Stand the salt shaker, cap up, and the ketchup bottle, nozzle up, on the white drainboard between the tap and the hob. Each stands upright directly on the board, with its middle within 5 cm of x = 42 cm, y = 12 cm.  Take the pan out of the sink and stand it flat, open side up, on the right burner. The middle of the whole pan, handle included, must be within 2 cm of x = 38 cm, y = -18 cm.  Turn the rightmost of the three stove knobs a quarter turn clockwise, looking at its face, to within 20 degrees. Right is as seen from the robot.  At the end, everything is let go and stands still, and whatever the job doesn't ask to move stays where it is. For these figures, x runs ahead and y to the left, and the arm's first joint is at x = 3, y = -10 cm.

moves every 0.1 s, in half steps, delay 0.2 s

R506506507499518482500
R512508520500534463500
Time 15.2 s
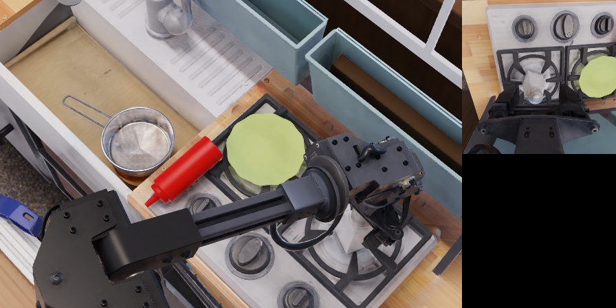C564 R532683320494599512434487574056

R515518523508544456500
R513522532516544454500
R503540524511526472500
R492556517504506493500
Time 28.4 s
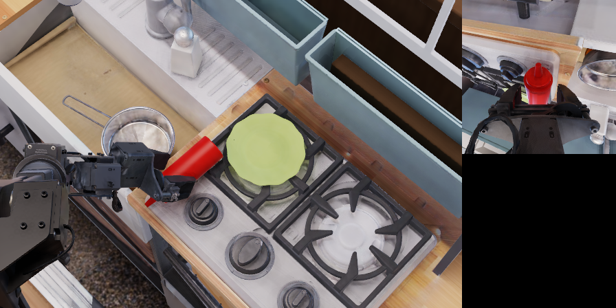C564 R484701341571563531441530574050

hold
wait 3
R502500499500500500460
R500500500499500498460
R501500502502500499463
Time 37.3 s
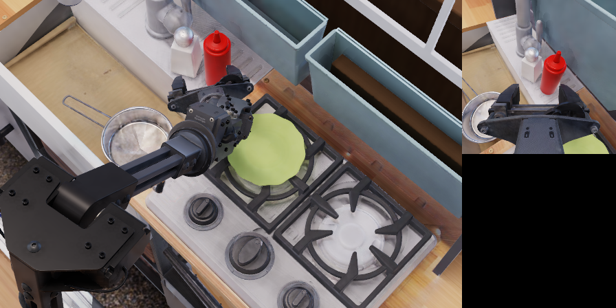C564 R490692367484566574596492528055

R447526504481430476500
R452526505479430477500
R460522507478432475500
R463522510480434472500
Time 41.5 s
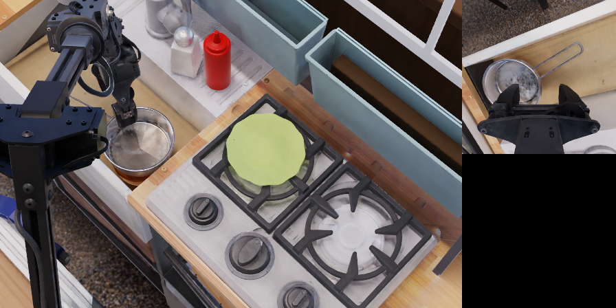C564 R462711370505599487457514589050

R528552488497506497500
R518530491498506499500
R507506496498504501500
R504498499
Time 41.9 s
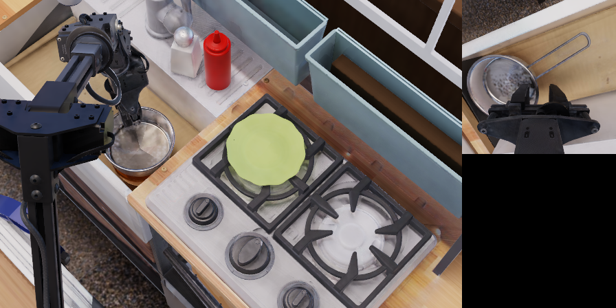C564 R465718371506599490458512590028

R506500498
R505502496
R505500496
R505500496
R505502496
R506502498
R506500498
R505502496
R505502496
R507502496
R505502496
R505502496
R505502496
R506500498
R504500499
R504500499
R505502496
R505502496
R504502499
R506500498
R506500498
R505500496
R506500498
R504502499
R505506496499502498472
R507512496499502498472
R505510496500502500485
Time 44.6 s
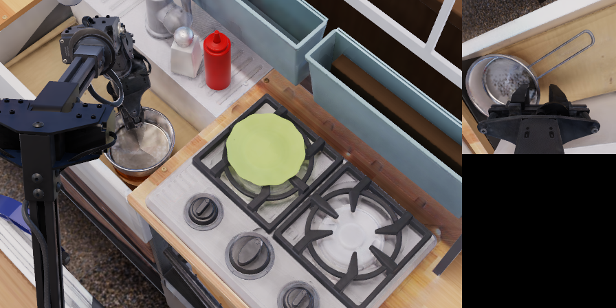C564 R465719370506599490458512590022

R503506497500502500494
R503506497498502501494
R505508496498502501494
R504466501
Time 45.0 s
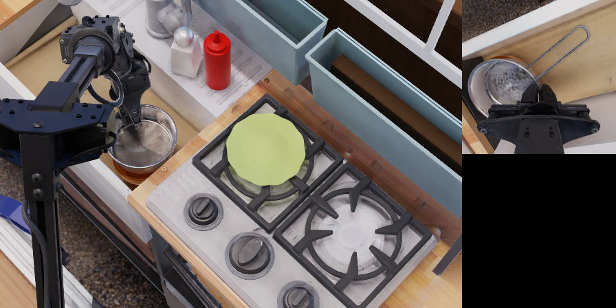C564 R465719371506599490458512590008

R503426503502502499494
R505408503
R502394506506500500494
R522398496
R539400485504502501494
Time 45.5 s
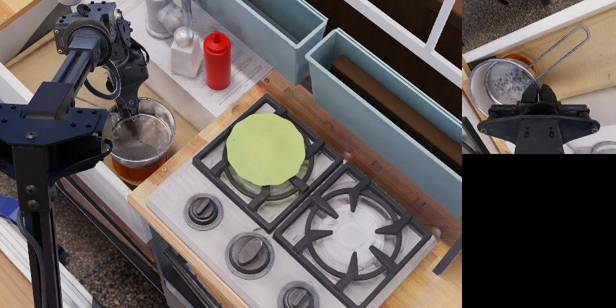C564 R465709369506599487459515590008

R573434463502506499494
R597464448501506498494
R610482442501506496494
R611494437501506496494
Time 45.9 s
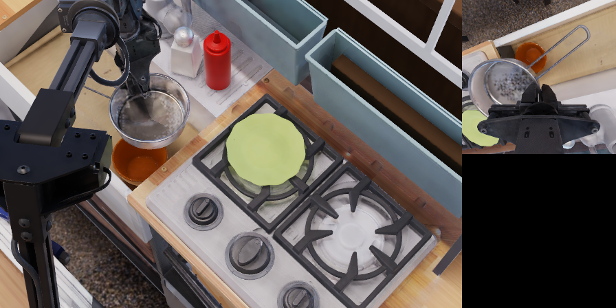C564 R473693366505599490458512590008

R611494437501508498494
R609492436501508498494
R611492436501508498494
R610494434499508498494
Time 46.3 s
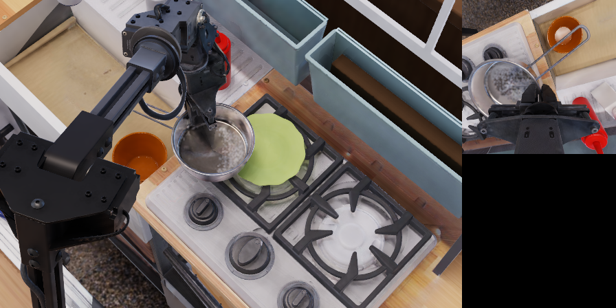C564 R492692355506599489459512590008

R613494437499508498494
R617494442501508498494
R613498437499508498494
R610502432498508499494
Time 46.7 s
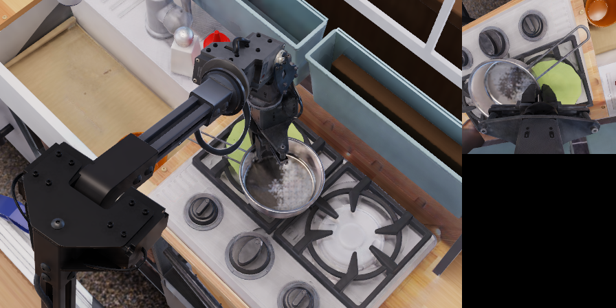C564 R512692343505599489460512591008

R602516436498508501494
R596524444499506498494
R566536461
R539542475
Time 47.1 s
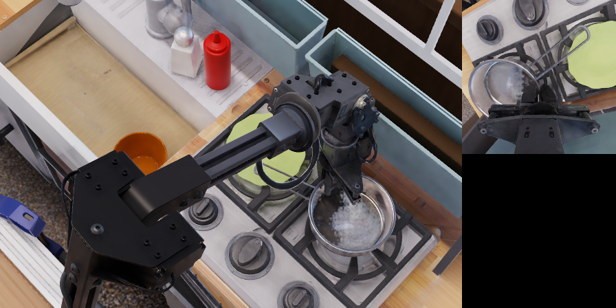C564 R531693332505599489461512591008

R515538485497502503494
R501532489
R496512495
R496504499
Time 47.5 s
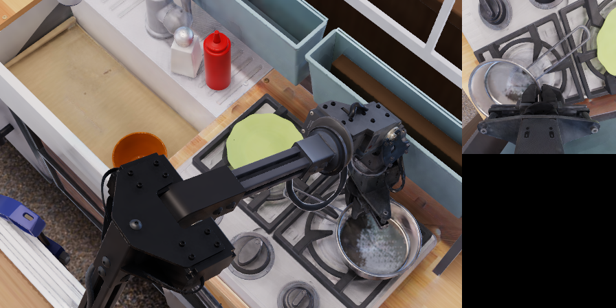C564 R537699329505599489463512592008

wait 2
R501504496
R501504496
hold
R499502498499502502515
R501502498499502502515
R499504498500502500511
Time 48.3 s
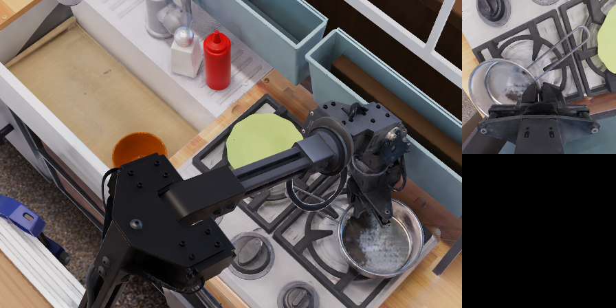C564 R538699329506599490463512592008

R499502496
hold
hold
hold
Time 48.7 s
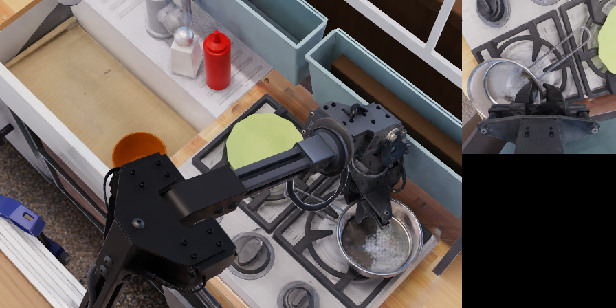C564 R538700329506599490463512592020

R493466496501496502500
R481436491502492506500
R468446459508470506500
R455468430514450506500
R446490403512448507500
R446496397513450503500
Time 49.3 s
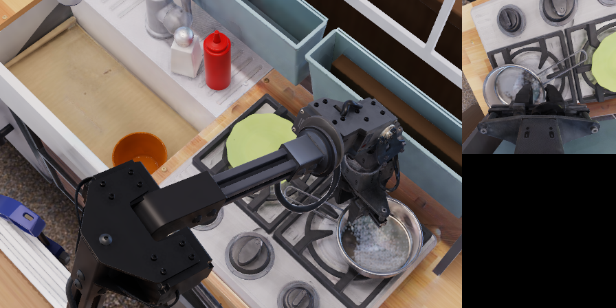C564 R532693324502600492446508584020

R451524416513466501500
R463550434510482497500
R476564459503494503500
R485564477498502507500
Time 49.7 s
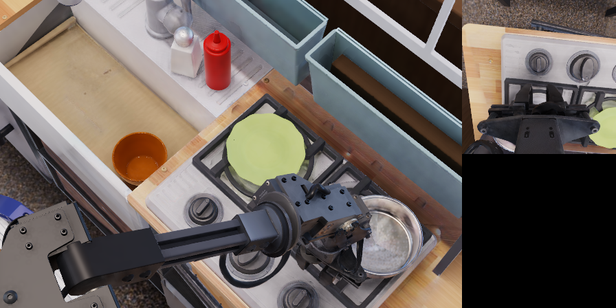C564 R522696308501600501422500562020

R498534494
R496512499
hold
hold
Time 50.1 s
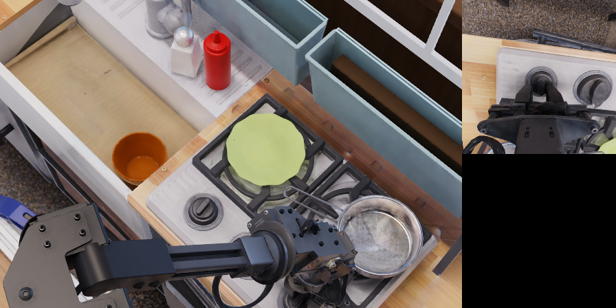C564 R521704304500600502421499561020

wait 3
R500502500500498500480
R499502498500498500480
R501500498500500500491
R501502498500500500493
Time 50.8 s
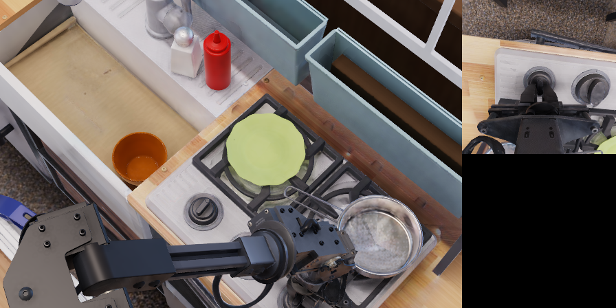C564 R520704305499600502421498562009

R501502498500500500493
R501500498499500498493
R501500498498526499493
R502500499498550501493
R501500498498576501494
R501500498498596501494
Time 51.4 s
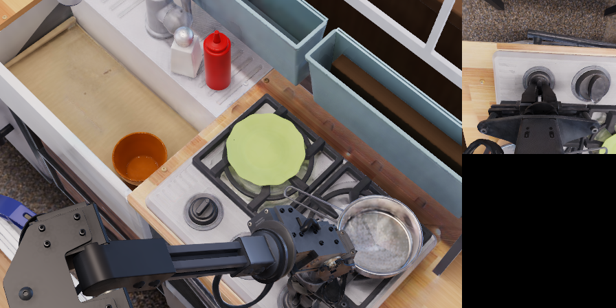C564 R520704305499600502429498571008

R501500498498602499494
R501500498498600501494
R501500498500600500494
R499500498498600501494
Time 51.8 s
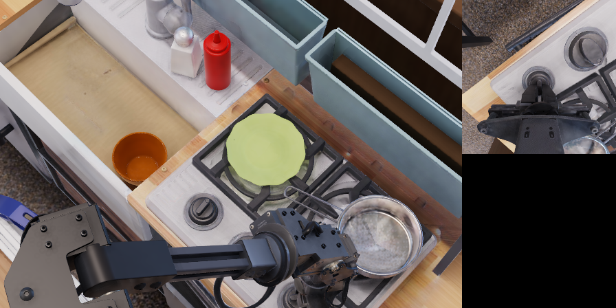C564 R521704304500600501493499600008

R498500499498582501494
R498500501500564500494
R499500502500534500494
R499500502499508498494
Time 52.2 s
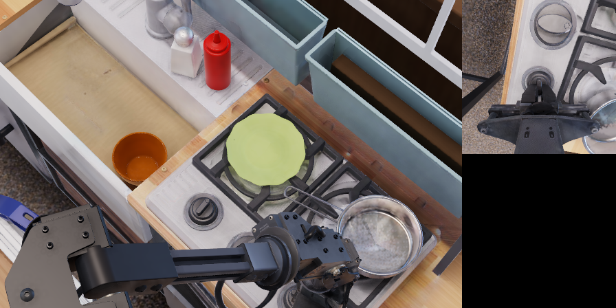C564 R521704302499600500556500583008

hold
hold
hold
hold
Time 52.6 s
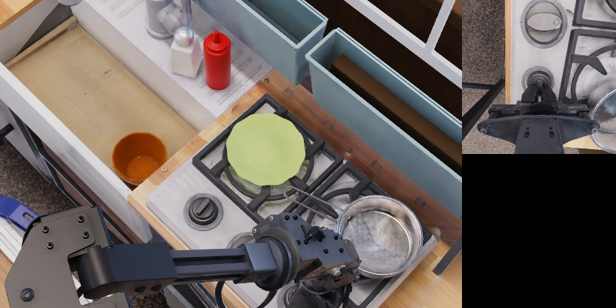C564 R521704302499600500564500577008

hold
R499500504
R499500504500498500517
R501500502499500498517
R499500502499500498514
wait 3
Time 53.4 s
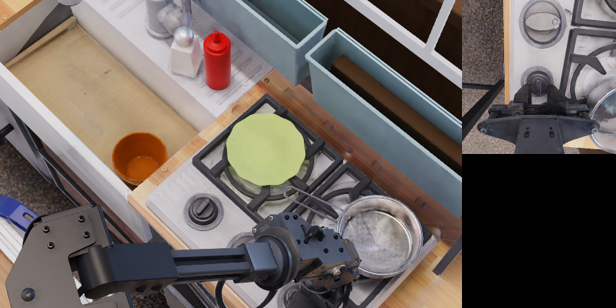C564 R521704302500600500564500577023

hold
R500464506501498498500
R501428512503498495500
R485408529503500495500
R471402544505500495500
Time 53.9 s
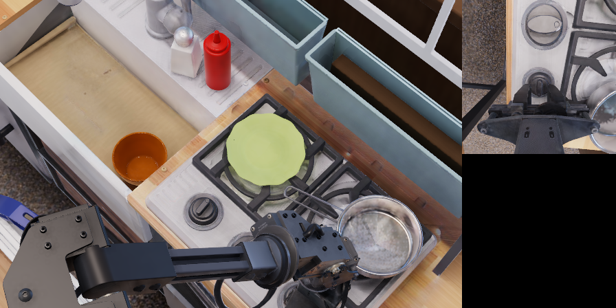C564 R519702302498600499563502577024

R464416548505496495500
R465428545505496495500
R478462527
R496488509501498498500
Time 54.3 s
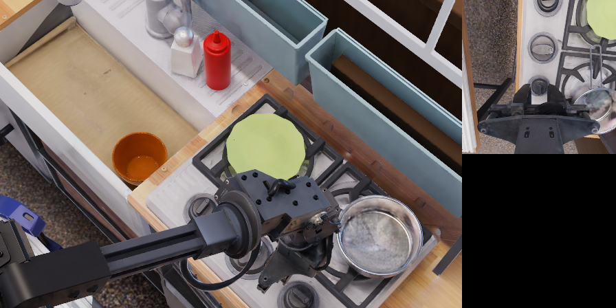C564 R513686309498600499563502577024

hold
hold
hold
R502496499
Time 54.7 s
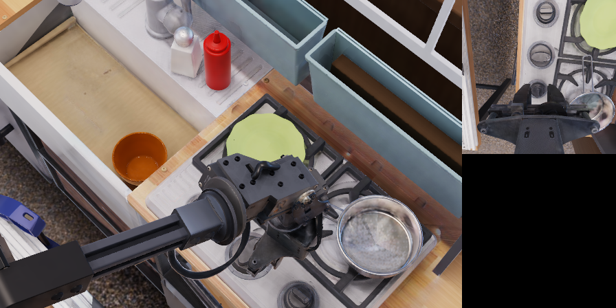C564 R512684311499600499562501578024

hold
hold
hold
hold
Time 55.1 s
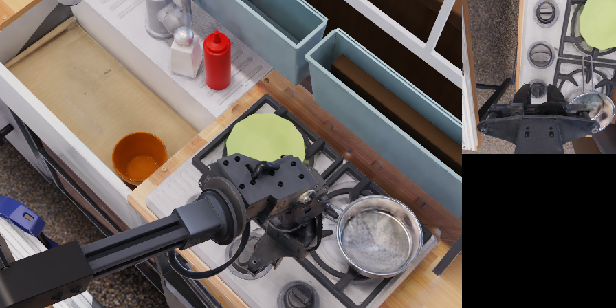C564 R512684311499600499562501578024

hold
hold
hold
hold
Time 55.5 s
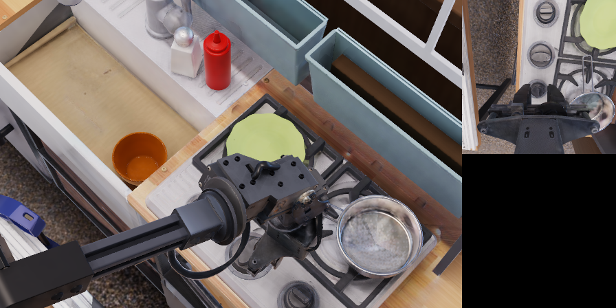C564 R512684311499600499562501578024

hold
hold
hold
hold
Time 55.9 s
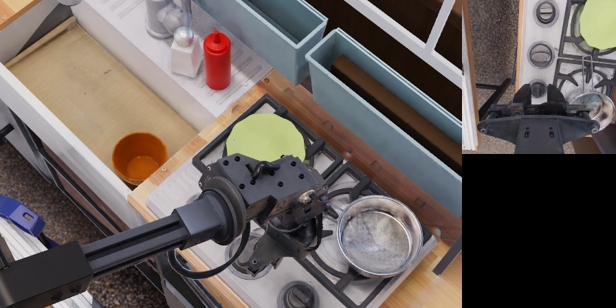C564 R512684311499600499562501578024

done
